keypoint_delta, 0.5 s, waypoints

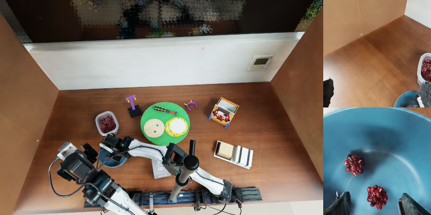R -288 969 334, -47 87 17, 34 0 94, 46. L -363 673 222, -70 45 55, 62 -1 79, 90. Camera 1012, -1 83 55, 100 2 0

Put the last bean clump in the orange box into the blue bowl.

R500496500498498505496499497 L500500500502500502497500495
